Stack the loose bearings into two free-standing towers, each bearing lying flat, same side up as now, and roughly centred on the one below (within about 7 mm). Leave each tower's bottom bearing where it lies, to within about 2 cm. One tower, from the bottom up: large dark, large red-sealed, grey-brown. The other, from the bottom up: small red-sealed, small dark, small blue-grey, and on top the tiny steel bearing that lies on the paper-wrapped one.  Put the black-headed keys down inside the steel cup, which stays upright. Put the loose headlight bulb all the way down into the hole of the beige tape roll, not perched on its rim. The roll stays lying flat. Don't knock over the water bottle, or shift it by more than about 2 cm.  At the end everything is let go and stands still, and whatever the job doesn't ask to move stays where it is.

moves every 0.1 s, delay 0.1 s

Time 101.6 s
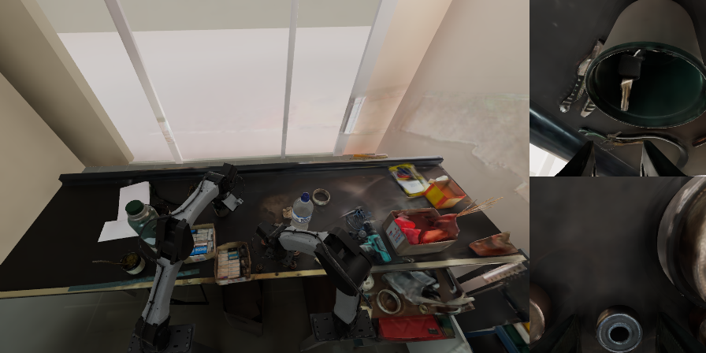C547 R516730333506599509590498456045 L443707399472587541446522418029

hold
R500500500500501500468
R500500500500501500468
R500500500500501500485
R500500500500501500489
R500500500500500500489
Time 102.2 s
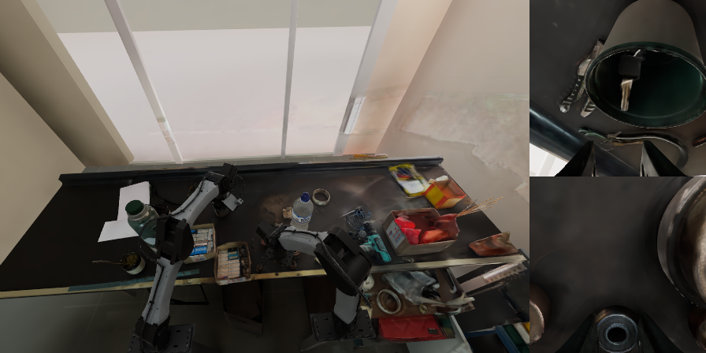C547 R516731333506599509590498456024 L443707399472587541446522418029

R500500500500500500489
R498495503501500501490
R495490505503500502490
R494481507504500503490
R493472508505500504490
R494463507505500505490
R495455507506500505490
R500453502506500505490
R507454496505500504490
R514459490504500504490
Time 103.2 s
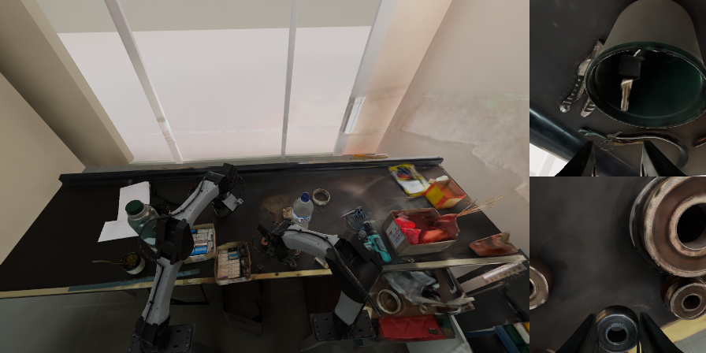C547 R519720330507599508590498456024 L443707399472587541446522418029

R516466489504500504490
R517475487503500503490
R515484487
R511490490
R509492492
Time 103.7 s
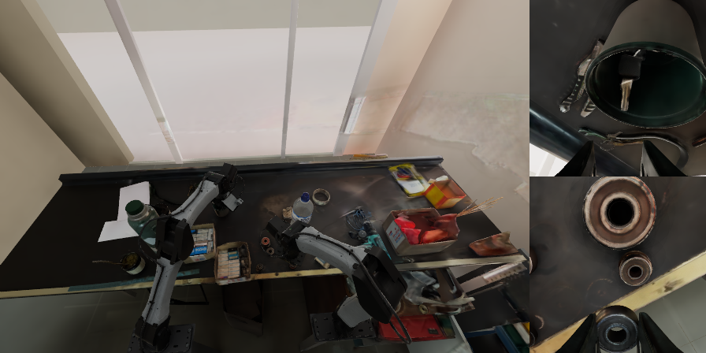C547 R525712327505599511589501454024 L443707399472587541446522418029

R507494494
R505495496
R503500497
R502502498500499500490
R501503499
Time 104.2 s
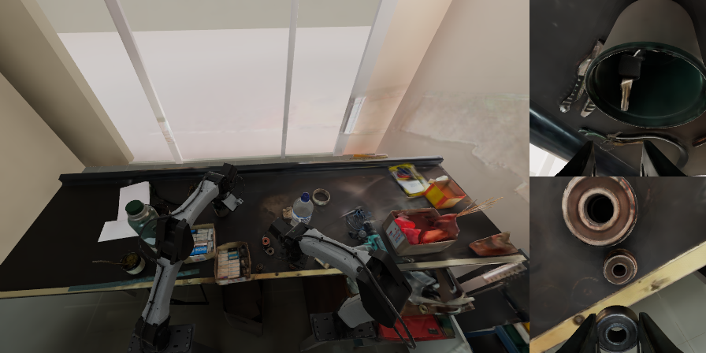C547 R527713325506599509589499454024 L443707399472587541446522418029

R499503501500499500490
R500506500
R500508500
R501508499499499499490
R501505499
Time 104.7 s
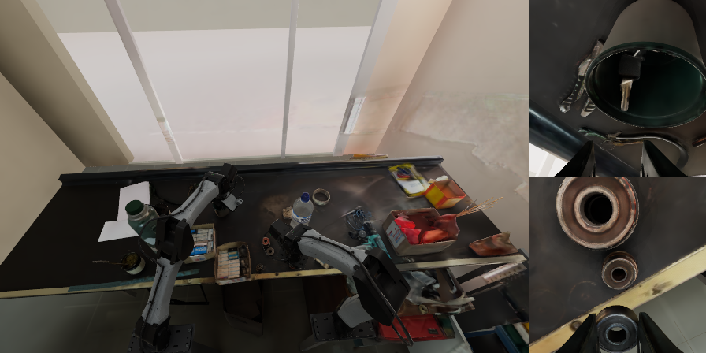C547 R527716325506599509589498454024 L443707399472587541446522418029

hold
hold
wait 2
R502505504
R503511507
R504510505
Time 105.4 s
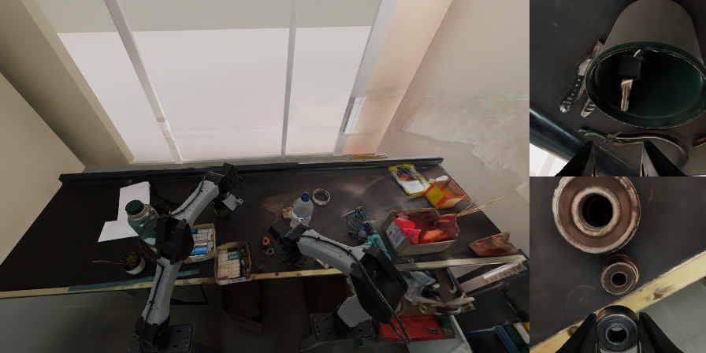C547 R527718326506599509589499454024 L443707399472587541446522418029

R504511502
R502510503
R502510503
R503509501
R502506501
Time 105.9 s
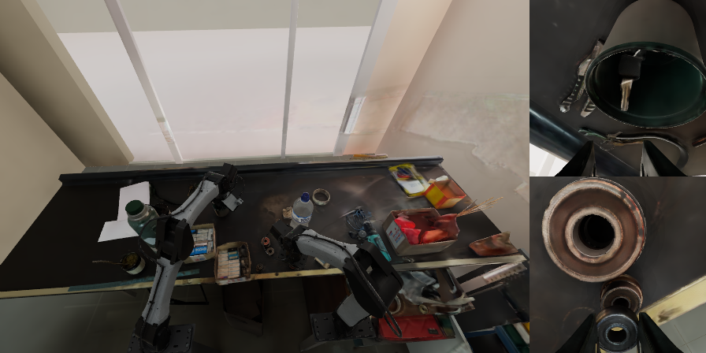C547 R528722328507599509589498455024 L443707399472587541446522418029

R501506500
R501507501
R501506500
R501505499
R501504500
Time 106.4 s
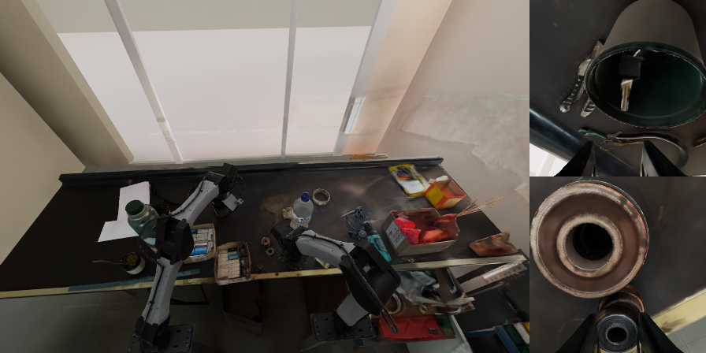C547 R528725328507599509589498455024 L443707399472587541446522418029

R500503500
hold
hold
hold
hold
R500500500500499500514
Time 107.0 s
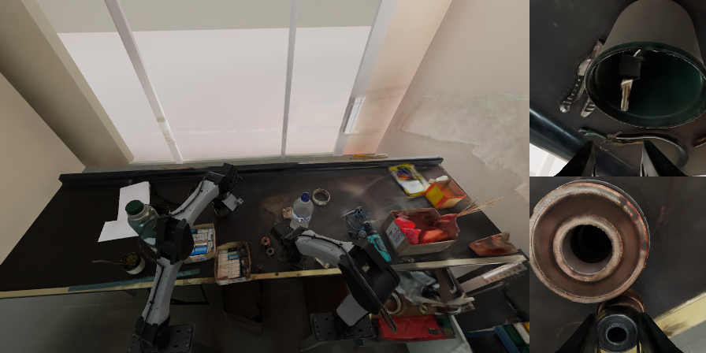C547 R528725328507599509589498455024 L443707399472587541446522418029

hold
R498495502501500501506
R496491505503500503500
R495482506504500503500
R494474507505500504500
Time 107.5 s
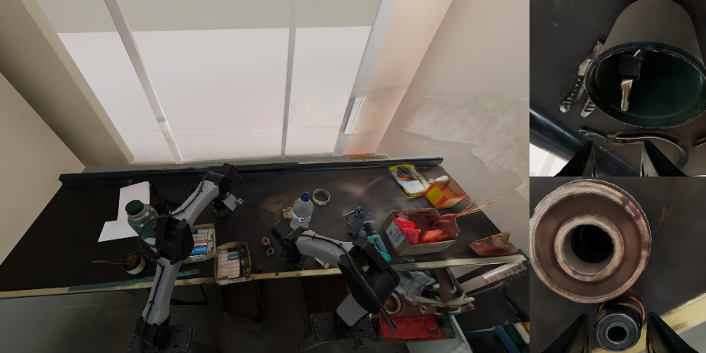C547 R528725328507599509589498455034 L443707399472587541446522418029

R491465510506499504500
R488460513507498505500
R479466518508495503500
R473473520509492500500
R466478526511489499500
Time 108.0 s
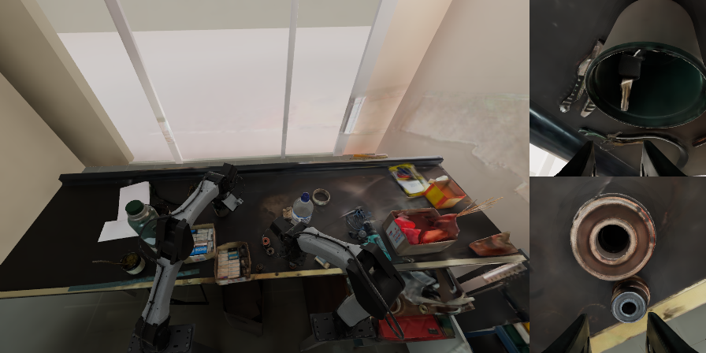C547 R524716331503599514591503458034 L443707399472587541446522418029

R464483528512488498500
R472485524511490498500
R475485532511492499500
R476486539511493499500
R476487544511494499500
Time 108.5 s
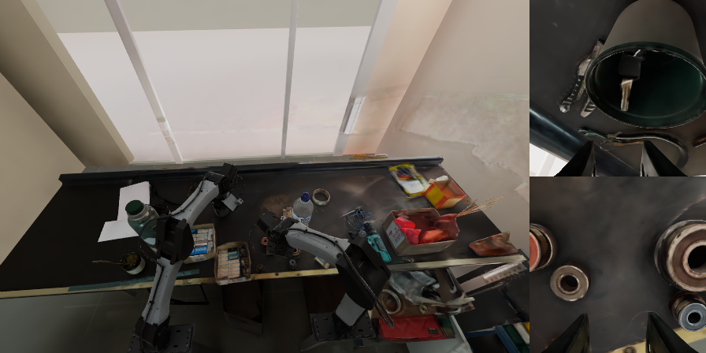C547 R513714340503597523595505470034 L443707399472587541446522418029

R482488546510496499500
R487488549509498499500
R491488552508500499500
R494489538506501499500
R496490537505502499500
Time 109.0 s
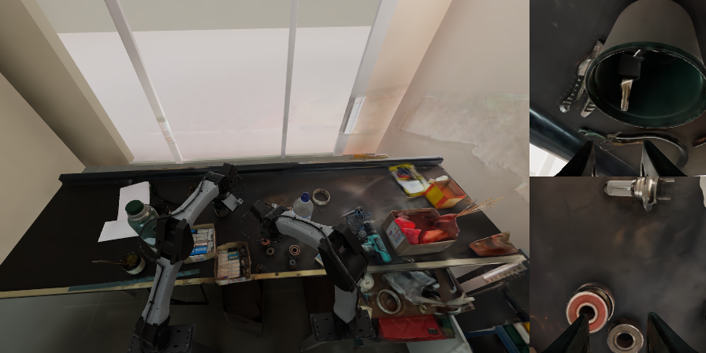C547 R507714356503596529596506472034 L443707399472587541446522418029

R498490542505503499500
R500491549505504499500
R502492535504503498500
R502492534503504498500
R502491539503505498500
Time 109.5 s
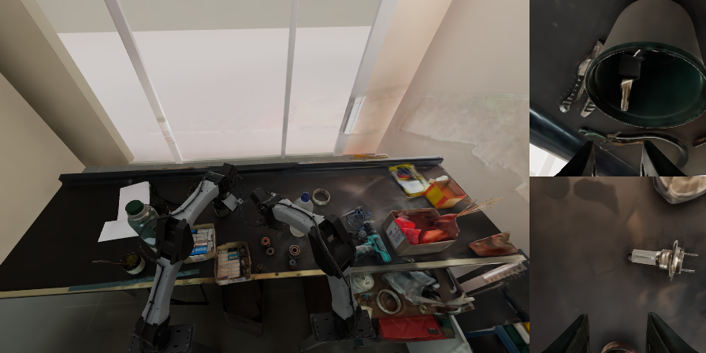C547 R507714369505595531595505468034 L443707399472587541446522418029

R503491549504507499500
R505493535503505499500
R506492534503507498500
R507491538503509497500
R509491547505512498500
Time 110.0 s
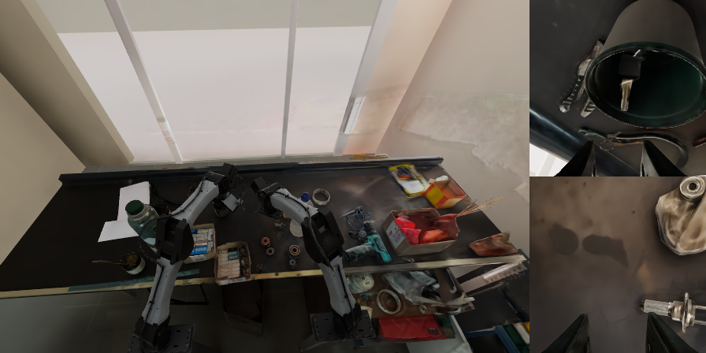C547 R508714384509595530592503461034 L443707399472587541446522418029

R517493544506518497500
R522492538507522496500
R522490527508523495500
R521489517508523495500
R524481505509524495500
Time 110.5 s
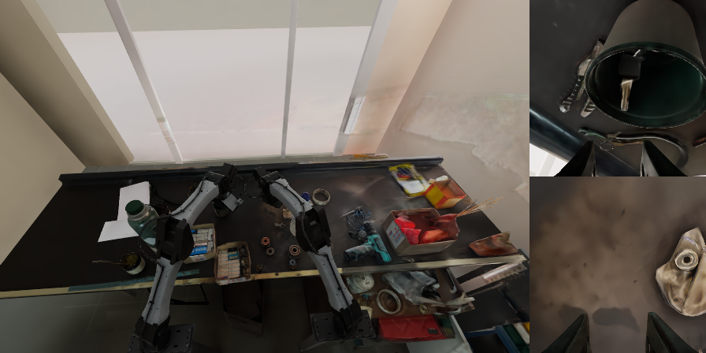C547 R514714396521593529581500442034 L443707399472587541446522418029

R528474499511526495500
R529484497509527494500
R528493497508525494500
R522495500507520495500
R517498501506516495500
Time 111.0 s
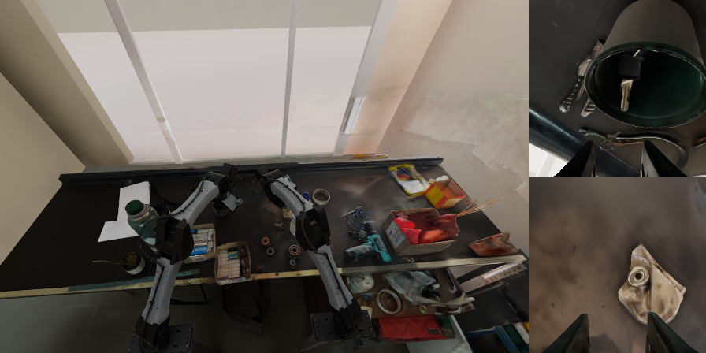C547 R523713395534590527563500422034 L443707399472587541446522418029

R514501501504513495500
R509506503504510496500
R506507504504507497500
R505505504503505498500
R505506503502504497500
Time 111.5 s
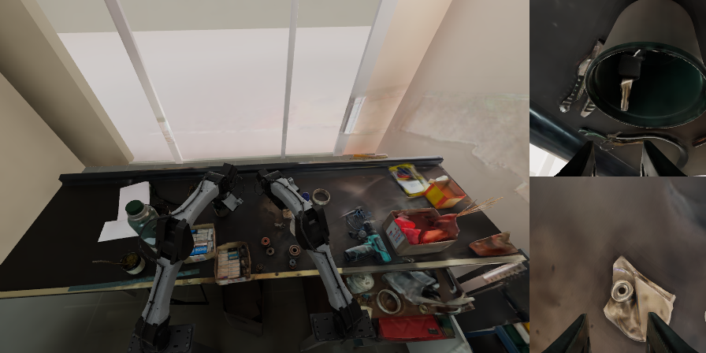C547 R525715394540589524555498416034 L443707399472587541446522418029

R505509502501503497500
R505510503501503497500
R505510502501503497500
R505508502501503497500
R505506501501502497500
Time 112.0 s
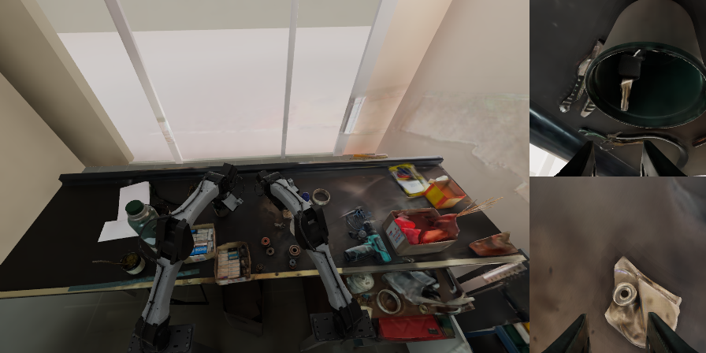C547 R525718394540588523554498416034 L443707399472587541446522418029

R505504501501502497500
R505502501501502497500
R505501501501502497500
R505500501502502497500
R504500501501502498500
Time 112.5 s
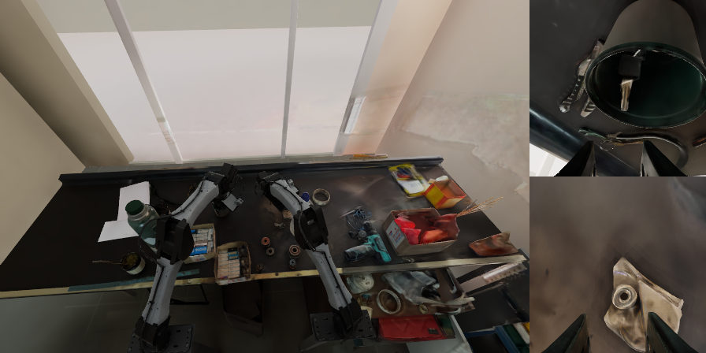C547 R526719394542588523553497415034 L443707399472587541446522418029

R503500501
hold
R500498502
R499496502
R499495502
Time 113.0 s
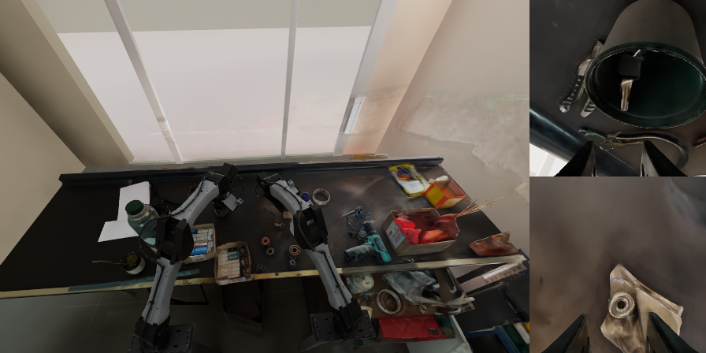C547 R527720395543587523552497415034 L443707399472587541446522418029

R498496502
R499496502
R499498501
hold
hold
hold
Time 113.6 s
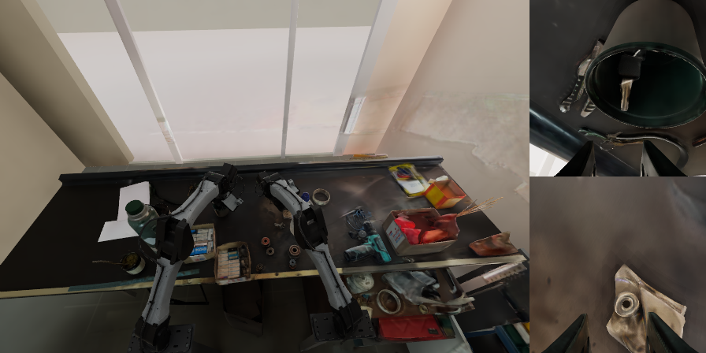C547 R527719395543587524552498415034 L443707399472587541446522418029

hold
R505495501502500501500
R509490503504500502500
R510494501503499501500
R508491500503499501500
R503486500503498501500
R500485499502498501500
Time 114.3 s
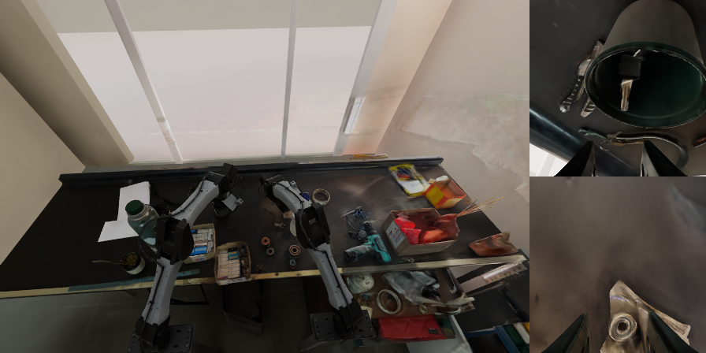C547 R530723396543587524551499414034 L443707399472587541446522418029

R500484499502498501500
R500484500503498501500
R500484500503498501500
R500484499503499501500
R500491500502499501500
R500502500
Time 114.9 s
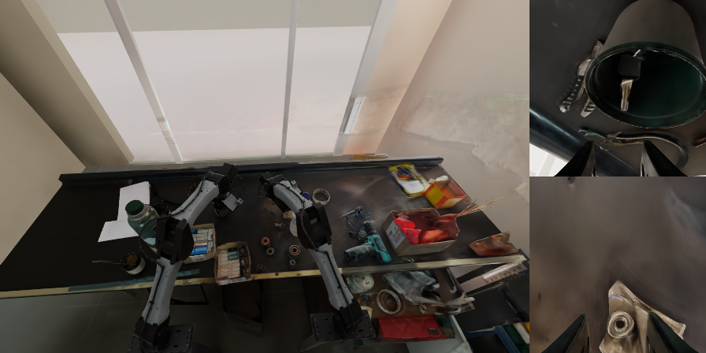C547 R530720396542587526552501414034 L443707399472587541446522418029

R500511498498499499500
R501514496497500499500
R501515497497500499500
R501516497497500499500
R501518497496500499500
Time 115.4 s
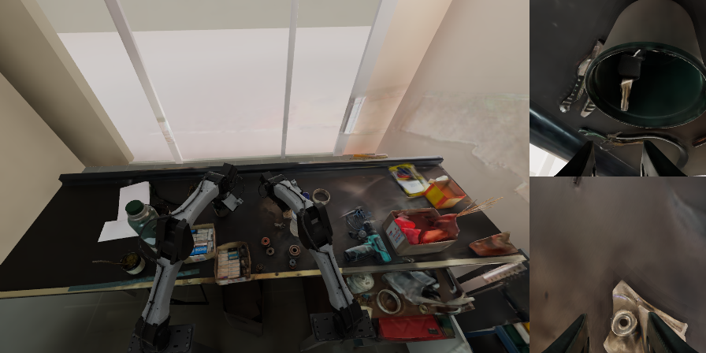C547 R529720396541587527552502415034 L443707399472587541446522418029

R501520496496500498500
R501523496495500498500
R501523496495500498500
R501522496495500498500
R501522496495500498500
R501522496496500498500
R501522496496500498500
R502523496495500498500
R501521496495500498500
R501515497497500499500
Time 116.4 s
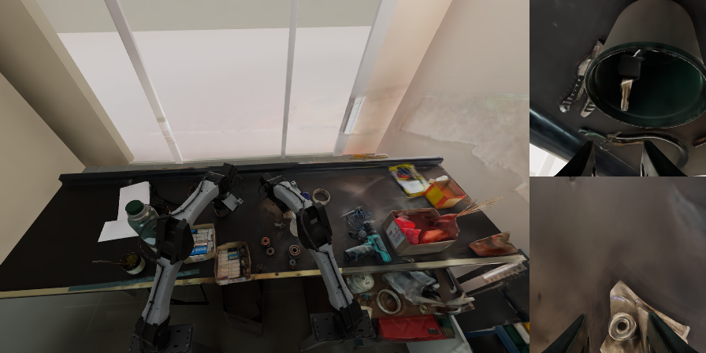C547 R530725395543587524552499415034 L443707399472587541446522418029

R500505499
R500502499
R500502499
R500502499
R500502499
R500502499
R500502499
R500502499
R500502499
R500502499
R500502499
R500502499499500500474
R500502499499500500474
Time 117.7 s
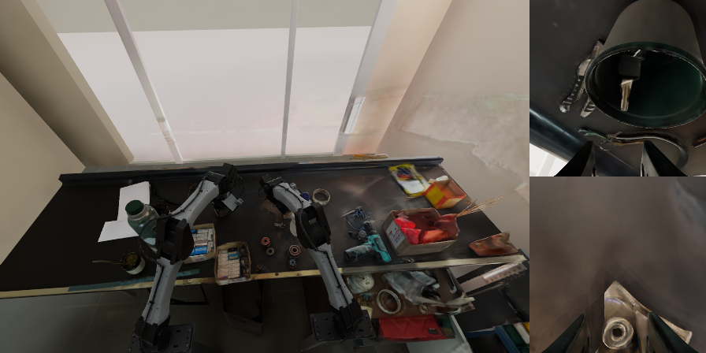C547 R530725395544587524552497415020 L443707399472587541446522418029

R499502499500500501488
R499502499499500501492
R499502498499500501492
R499502499499500501492
R498497501501500502490
R497491503502500502490
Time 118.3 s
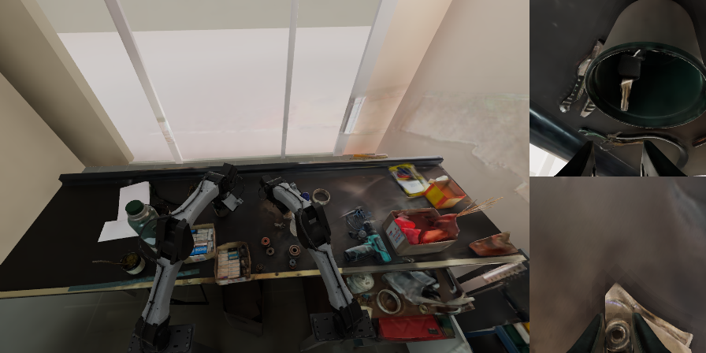C547 R530725395544587525552498415016 L443707399472587541446522418029

R497482504503500503490
R496473505504500503490
R492466507504497504490
R488460510505494504490
R480451516507488504490
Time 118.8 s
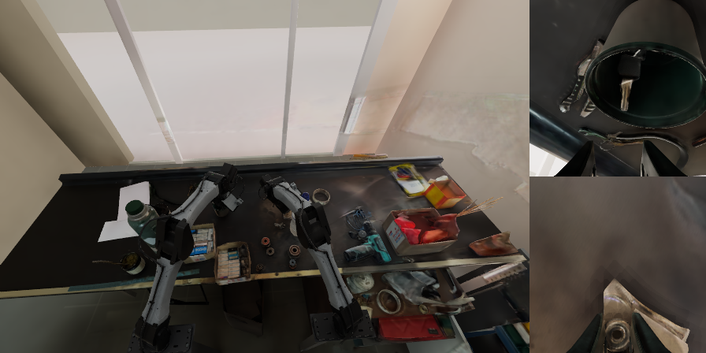C547 R529724395541588523553498415016 L443707399472587541446522418029

R474445519508483504490
R470442518508478504490
R466441513508475504490
R465443496507474503490
R465439485509474504490
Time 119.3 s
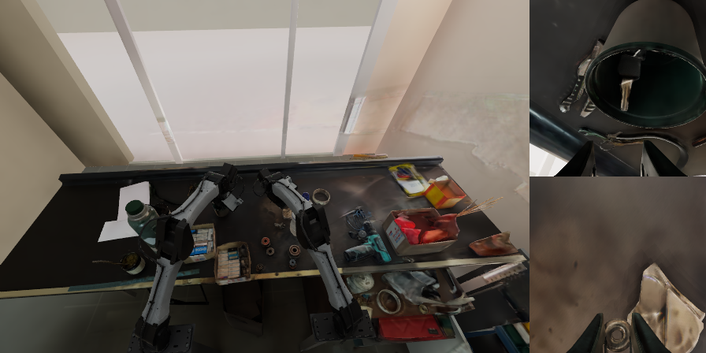C547 R521717398530590531571500430016 L443707399472587541446522418029

R474443481508480503490
R479450475508483503490
R482459471507486503490
R482461463507486503490
R483460475508489503490
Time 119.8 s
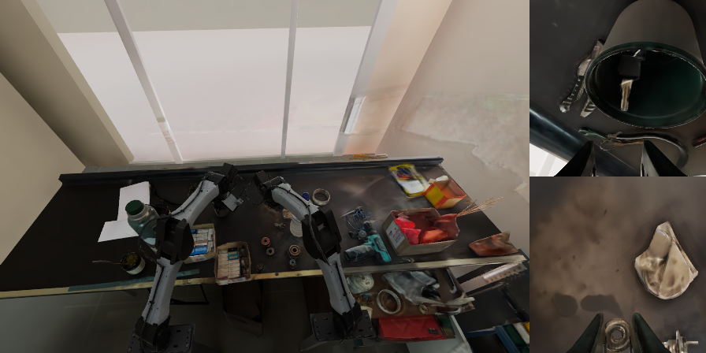C547 R514709386519590539585505447016 L443707399472587541446522418029

R485460473508491503490
R488463470509492503490
R489466462508492503490
R489465473508494503490
R492467473508496503490
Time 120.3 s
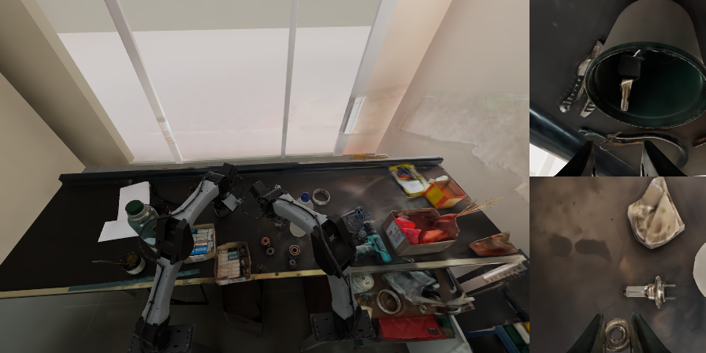C547 R510704372512590543590508457016 L443707399472587541446522418029

R496472469508498503490
R497475461508499502490
R496472474509500503490
R501474476509503502490
R507479472508506501490
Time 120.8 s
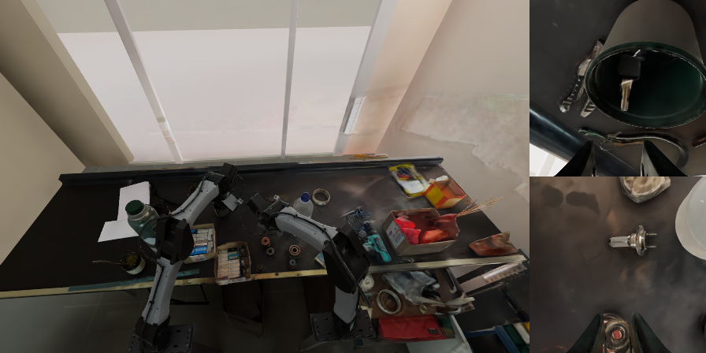C547 R510703359510590543592508461016 L443707399472587541446522418029

R509482464507508500490
R507480475508507501490
R510483478508510501490
R515487475507512499490
R518491468506514498490
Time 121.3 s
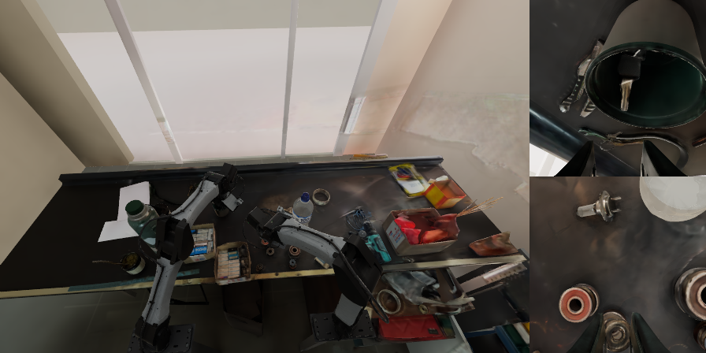C547 R514705345517590541589505454016 L443707399472587541446522418029

R512487479507511500490
R512488481508512501490
R515491477507513500490
R517495472506514499490
R512492481507512501490
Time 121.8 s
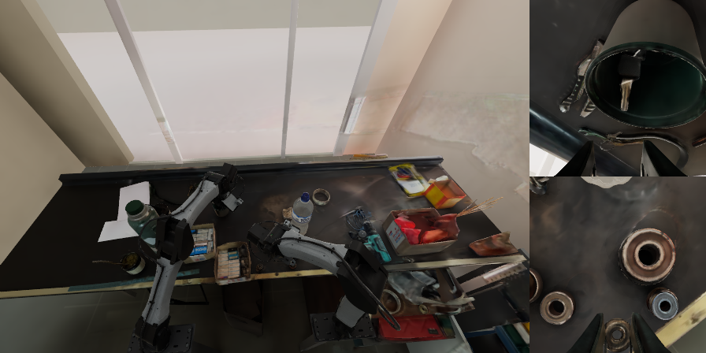C547 R521710332528589535582497443016 L443707399472587541446522418029

R508493487508511502490
R507493489508509502490
R507494489507507501490
R505493492507506501490
R503490497507505501490
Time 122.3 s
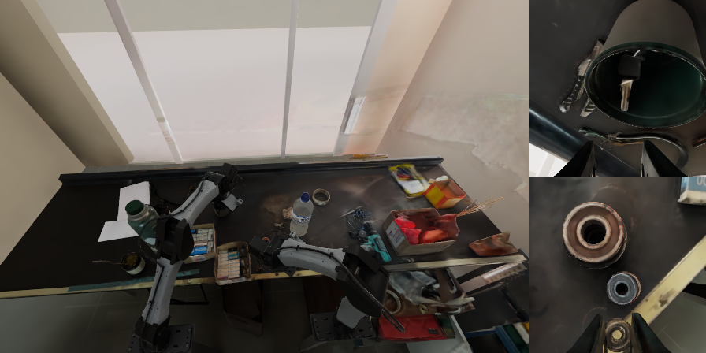C547 R525714325533589532575496434016 L443707399472587541446522418029

R500491500506503501490
R499492503506502501490
R499495503505500500490
R498497503505500500490
R498499504505500499490
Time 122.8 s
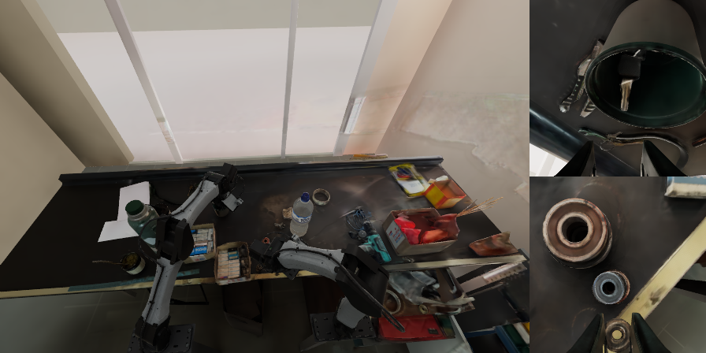C547 R527715323535588531573495432016 L443707399472587541446522418029

R497499504505500500490
R497496504505499500490
R497493505505499500490
R496492505505499500490
R496492505505499500490
